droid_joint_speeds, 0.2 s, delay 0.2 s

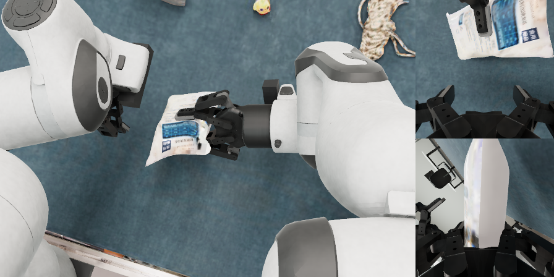R joints 25 16 -10 -143 87 104 -76, 345 69 140, -23 93 -30, -54 -37 -75, 37. L joints 31 -29 -43 -163 -46 134 65, 346 175 166, 3 -21 -98, -99 -12 -1, 85. Camera 125 -43 1022, 23 8 -97, 32 -95 0

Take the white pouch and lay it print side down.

[-0.08, 0.01, -0.01, -0.01, 0.05, -0.15, 0.35, 1.00, 0.00, -0.16, 0.02, 0.19, 0.16, -0.28, -0.16, 0.00]
